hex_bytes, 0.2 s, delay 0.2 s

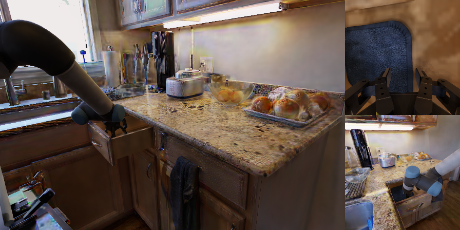R -296 449 1015, 32 92 24, -73 40 -56, 44. Camera 316, -1 31 95, 100 4 0

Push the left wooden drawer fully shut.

7FF78C62D7E97F87F4F37
